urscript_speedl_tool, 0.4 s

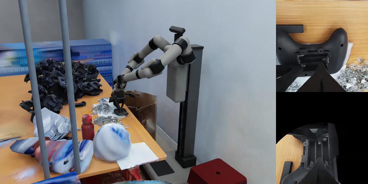R -148 795 1822, 28 54 -79, -94 -1 -33, 0. L -128 781 1786, 2 100 -9, 34 -9 -94, 0. Camera 832, 0 34 94, 100 0 0

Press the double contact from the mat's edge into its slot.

speedl(in_tool([0.000, 0.000, 0.000, 0.00, 0.00, 0.00]), a=5) # right
rq_move(255) # right
speedl(in_tool([-0.001, 0.003, 0.012, 0.00, 0.00, 0.00]), a=5) # left
rq_move(255) # left
